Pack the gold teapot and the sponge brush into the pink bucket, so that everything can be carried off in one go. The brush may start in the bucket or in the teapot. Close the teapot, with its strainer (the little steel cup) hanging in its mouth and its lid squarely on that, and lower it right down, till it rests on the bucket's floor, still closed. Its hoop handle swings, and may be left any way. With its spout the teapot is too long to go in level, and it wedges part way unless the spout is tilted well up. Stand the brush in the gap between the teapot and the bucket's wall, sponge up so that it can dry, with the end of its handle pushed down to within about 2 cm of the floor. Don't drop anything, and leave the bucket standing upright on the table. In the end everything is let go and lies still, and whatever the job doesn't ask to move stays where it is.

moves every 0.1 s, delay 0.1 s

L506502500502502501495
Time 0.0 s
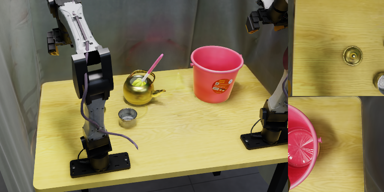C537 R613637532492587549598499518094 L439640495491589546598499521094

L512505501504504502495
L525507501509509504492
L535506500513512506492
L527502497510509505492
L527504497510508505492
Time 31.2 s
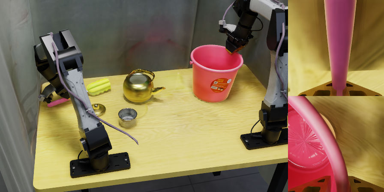C537 R593672549480597510578510561014 L425709520537591521451500587002

hold
hold
hold
hold
R500500500500500500527
R500500500500500500526
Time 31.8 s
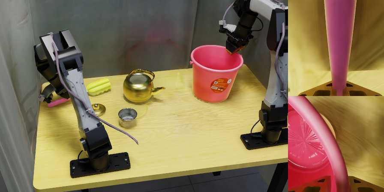C537 R593672549480597510578510561017 L425709520537591521451500587002

R500500500500500500519
hold
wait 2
R503495500
R504489499
R503473500502501499500
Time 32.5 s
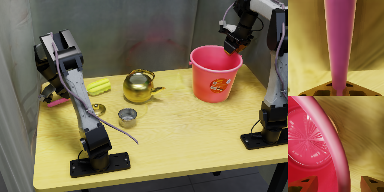C537 R593672548479598507578512561039 L425709520537591521451500587002

R500459502505501499500
R485452501509504498500
R470451498512506497500
R461461495512508497500
R460470495511509497500
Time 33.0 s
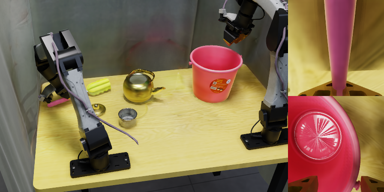C537 R588657545480597514579507561039 L425709520537591521451500587002

R464478496508511497500
R463486498507511497500
R462492499506510497500
R461497500505510497500
R459500502505509497500
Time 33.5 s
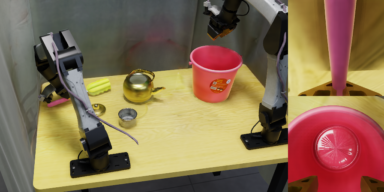C537 R571648540483595524582500557039 L425709520537591521451500587002

R457505504504509496500
R456508504504509496500
R456509504504509496493
R457508502505509496493
R457509502505509496500
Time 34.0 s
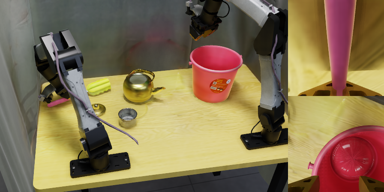C537 R553648537485594530585496553034 L425709520537591521451500587002

R457513502505509496500
R457517503505509497500
R458520503505508496500
R459525503505507496492
R460529503505507497492
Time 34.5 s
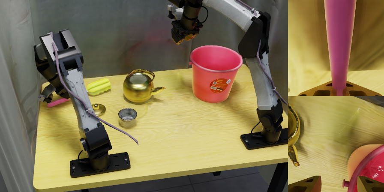C537 R536651535489593535587492549030 L425709520537591521451500587002

R461532504505506497500
R462534505505506498500
R463537505505505498500
R466538504504505497500
R477532503503504496500
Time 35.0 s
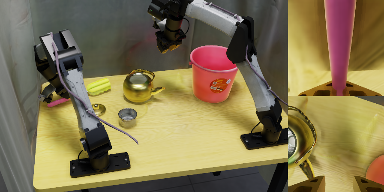C537 R522661534490592538589491545025 L425709520537591521451500587002

R479531503503504497500
R479526504504503498500
R480528502503503497500
R481532502502502495500
R482528503503502497500
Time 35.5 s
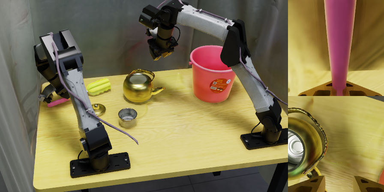C537 R516669533492592539589489543025 L425709520537591521451500587002

R484520504504502498500
R487516503504502498500
R488519502503502497500
R487520503503502497500
R486519503503502498500
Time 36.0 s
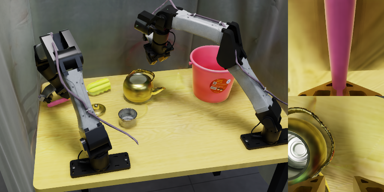C537 R512673533493592539590488543025 L425709520537591521451500587002

R487517503503502498500
R489514503503501498500
R490513503504501498500
R492512503504501498500
R492512503503501498500
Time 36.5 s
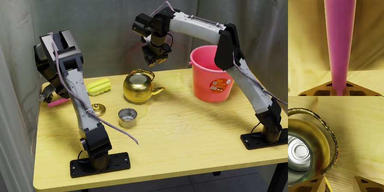C537 R511675533493591540590488542025 L425709520537591521451500587002

R494513502503501497500
R494513502503501497500
R494511501502501498500
R496507501
R498501502
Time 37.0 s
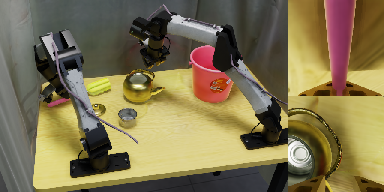C537 R509678533496591541590485542025 L425709520537591521451500587002

R499497502
R499497501
hold
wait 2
R500505502500501500500
R499511503500502500500
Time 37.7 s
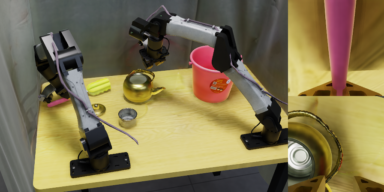C537 R509678534495590543590485541025 L425709520537591521451500587002

R500523507
R503535510498503497500
R507540510497502495500
R508538510497501495500
R510532509497501495500
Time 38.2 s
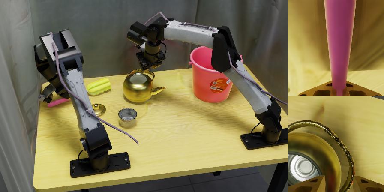C537 R505684536492589545591488539025 L425709520537591521451500587002

R511526507497500495500
R509521504497500496494
R509519502497499496494
R509518502497499495492
R510518502497499495494
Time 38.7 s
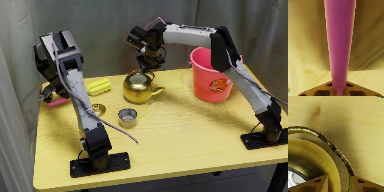C537 R505689539493589545592488538018 L425709520537591521451500587002

R509517502497499496492
R509517502497499496495
R509516501497499495489
R509514501497499495491
R508514501497499496500
